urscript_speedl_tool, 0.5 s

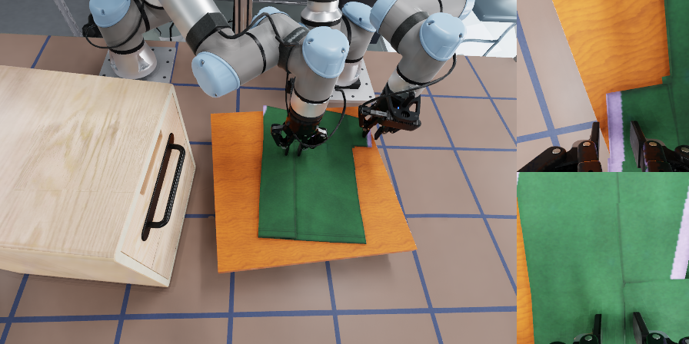R 130 591 396, -1 100 -1, 100 1 -5, 31. L 358 595 464, 0 100 0, -98 0 20, 31. Camera 713, 6 87 48, 100 -6 0

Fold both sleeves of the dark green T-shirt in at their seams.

speedl(in_tool([0.000, 0.000, -0.003, 0.00, 0.00, 0.00]), a=5) # right
rq_move(167) # right
speedl(in_tool([0.000, 0.000, -0.003, 0.00, 0.00, 0.00]), a=5) # left
rq_move(166) # left
